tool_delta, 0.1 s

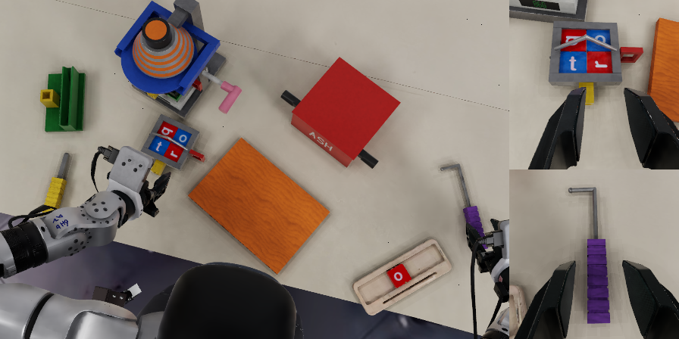R 378 876 114, -13 61 78, 99 0 16, 39. L -161 854 202, 38 67 64, 88 -6 -47, 31. Camera 911, 0 97 23, 100 0 0

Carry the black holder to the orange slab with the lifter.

R500500500500500500501 L516515506488512501501
